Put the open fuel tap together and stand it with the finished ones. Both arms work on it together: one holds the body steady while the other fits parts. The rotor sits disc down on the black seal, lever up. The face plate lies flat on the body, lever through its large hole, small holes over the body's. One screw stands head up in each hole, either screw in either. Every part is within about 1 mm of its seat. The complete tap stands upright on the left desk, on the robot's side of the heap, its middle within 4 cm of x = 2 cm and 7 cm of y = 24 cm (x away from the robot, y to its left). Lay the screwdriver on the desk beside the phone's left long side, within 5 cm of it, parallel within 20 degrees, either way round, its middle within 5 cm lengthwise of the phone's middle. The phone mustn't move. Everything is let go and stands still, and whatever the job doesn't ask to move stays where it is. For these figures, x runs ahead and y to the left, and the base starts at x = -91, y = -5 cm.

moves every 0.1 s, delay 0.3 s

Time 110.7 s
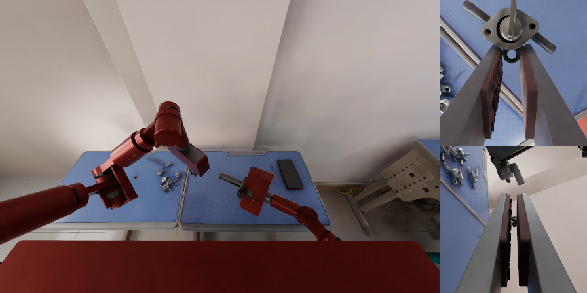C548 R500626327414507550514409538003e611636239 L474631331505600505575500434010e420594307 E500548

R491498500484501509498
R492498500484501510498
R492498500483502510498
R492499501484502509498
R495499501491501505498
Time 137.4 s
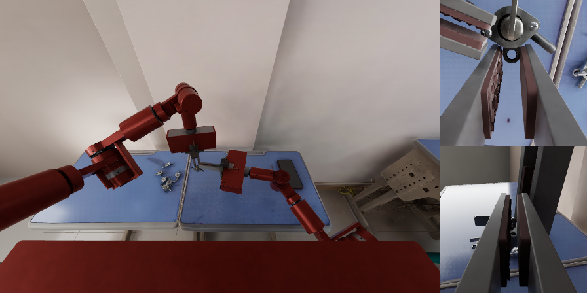C548 R480623337402507521521500598003e589632264 L477631341501599489401500484010e424577313 E500548

hold
R501501500
R502502500
R501503500
R499503499
R499502499
hold
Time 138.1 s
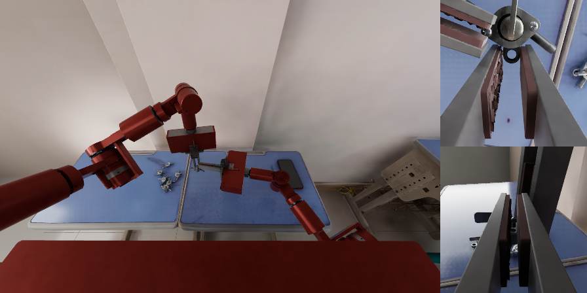C548 R480624337402506521521500598003e589632264 L477631341501599489401500484010e424577313 E500548

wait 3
R500500501
R500499502
R500500501
R500502500
hold
hold
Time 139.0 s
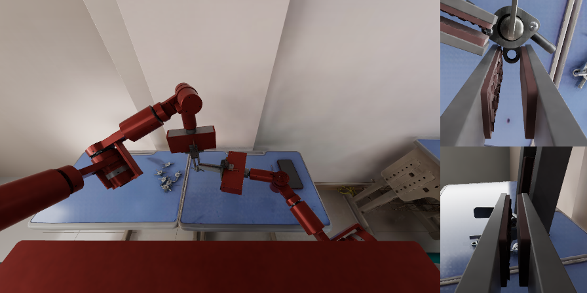C548 R480625337402506521521501598003e589633263 L477631341501599489401500484010e424577313 E500548

hold
hold
R500500500500500499514
R500500499500500499508
hold
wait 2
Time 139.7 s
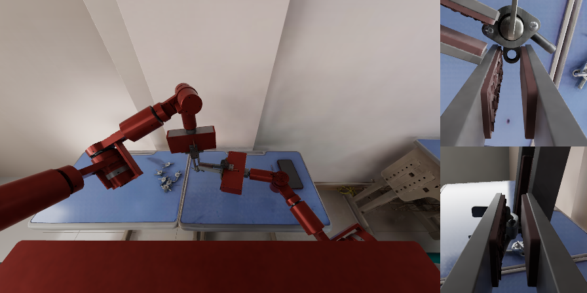C548 R480625337403507521521501598011e589633263 L477631341501599489401500484010e424577313 E500548

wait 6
R502497501
R505495502
R506496501
R505498499
R504499499
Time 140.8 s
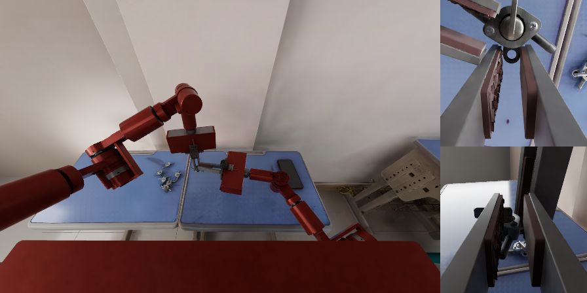C548 R480624337402507521521501598012e590633263 L477631341501599489401499484010e424577313 E500548

R503500499
R503499499500500500505
R504499499500500500505
R504499500
R504499499
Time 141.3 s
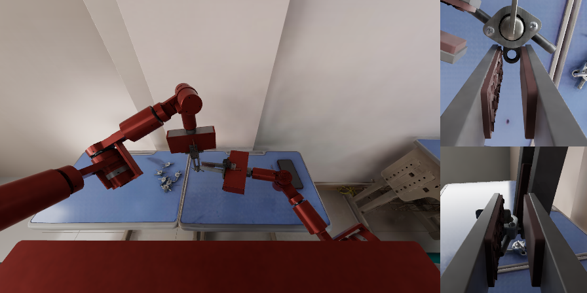C548 R482623336402507521521500598014e591633263 L477631341501599489401499484010e424577313 E500548

R504499499
R504499499500500500510
R504499499500500500510
R505499499
R505499500
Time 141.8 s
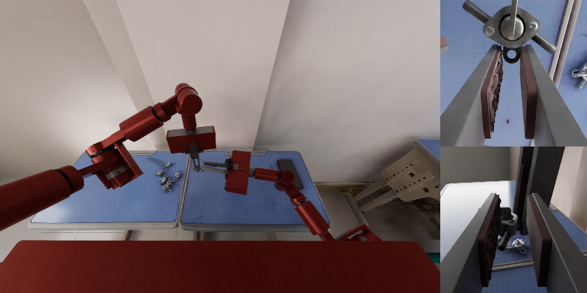C548 R484623336402507521521500598020e593633263 L477631341501599489401499484010e424577313 E500548

R504500500
R502500499
hold
hold
hold
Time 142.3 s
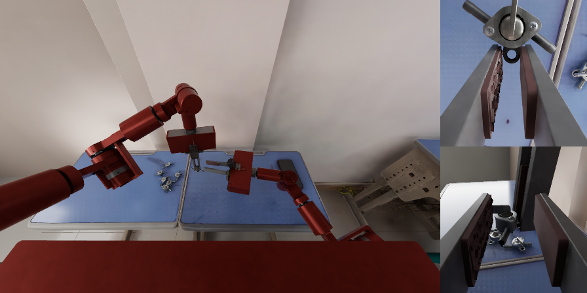C548 R486623335402507521521500598026e594633263 L477631341501599489401499484010e424577313 E500548

L497502501e497502500
L490507501502502500490e488508500
L479514500503505500490e476516500
L469521497503507500490e466522498
L462526491503509500490e458526495
L456530483502511501490e452528491
L453531475501512501490e449527487
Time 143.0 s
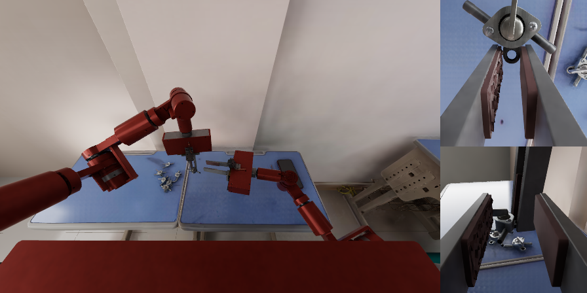C548 R486623335402507521521500598026e594633262 L470636340501600492400501491010e415583312 E500548

L453529467500513501490e448525483
L455526461499514501490e451521481
L460522460498513501490e456516480
L466516462498511501490e463511482
L475511469498508501490e472507485
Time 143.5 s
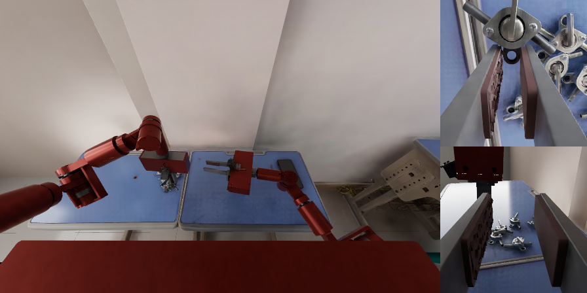C548 R486623335402507521521500598026e594633262 L447651326499600495401500514010e391595306 E500548

L485506481498505500490e483504491
L494502492e493501496
L498500498
hold
hold
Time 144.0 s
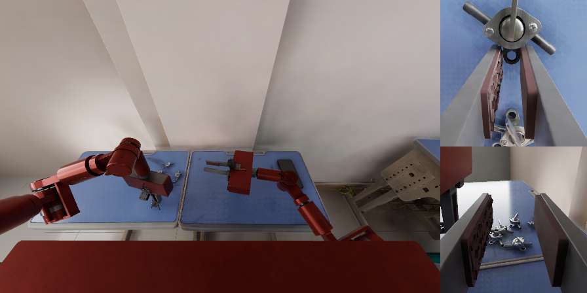C548 R486623335402507521521500598026e594633262 L436656313497600492404500527010e378600300 E500548

hold
L500502500
L500504500
L500505500e508517491
L499504500e511522488
L500504499
L500504500
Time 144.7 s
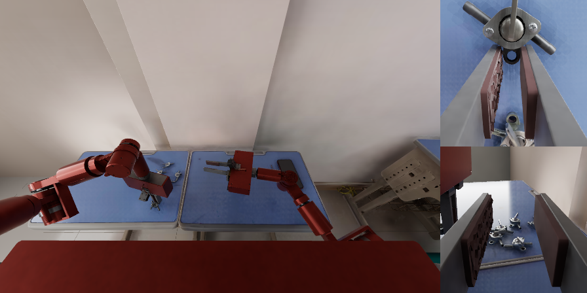C548 R486623335402507521521500598026e594633262 L436657313497600492404500527010e378601299 E500548

L500503500e509514491
L500503500e511517489
L500504499
L500504499
L500503500e507509493
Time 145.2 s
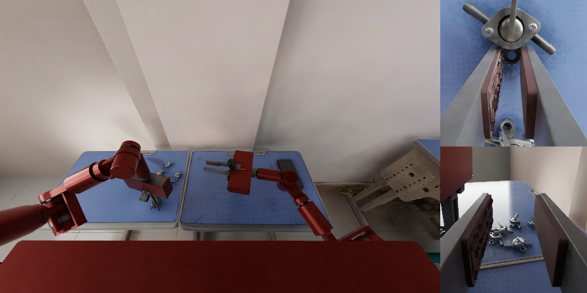C548 R486623335402507521521500598026e594633262 L435659313497600491404500527010e382609294 E500548

L500503500e509511492
L501504499
L500503500
hold
Le504504497
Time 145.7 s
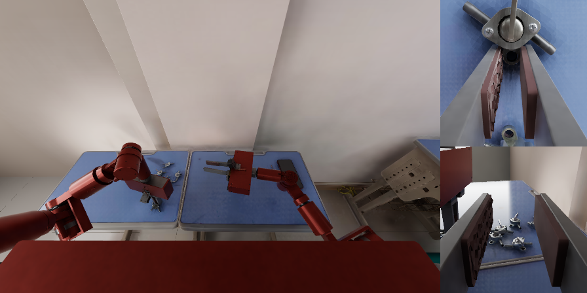C548 R486623335402507521521500598026e594633262 L435660313498600492404500527010e385613291 E500548

Le504504497
hold
hold
L500501500500500500514
L500501500500500500507
